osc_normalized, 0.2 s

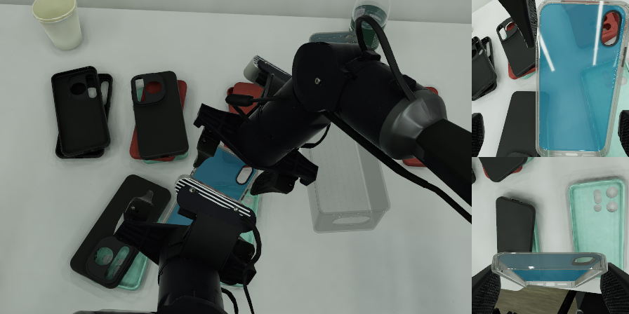R 310 3 157, 1 44 -90, -20 -88 -44, 74. L 245 47 148, 76 16 -63, -15 -90 -41, 98. Camera 20 -28 691, 50 4 -86, 8 -100 0

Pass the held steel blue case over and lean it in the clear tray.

[0.113, -0.034, 0.097, -0.024, -0.111, 0.030, -0.28, 0.025, 0.211, 0.024, -0.077, 0.221, 0.230, -0.99]
